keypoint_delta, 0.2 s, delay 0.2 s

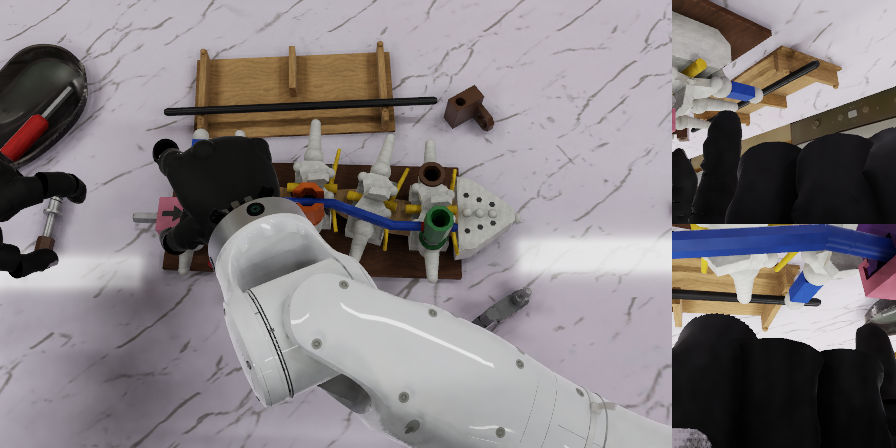R -158 570 235, -65 76 2, -5 -2 -100, 45, tips -27 -110 212, -15 -167 206, -24 -125 103, -9 -127 94, 10 -120 89. L -288 577 222, 52 86 -5, 36 -17 92, 47, tips -18 128 202, -8 182 195, -15 136 94, 0 135 82, 16 127 79. Camera 700, -2 93 36, 100 2 0

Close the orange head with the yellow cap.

R601483483510495519491498555t509489497i507511495 L500500500502499504498501496t501500500i500499500
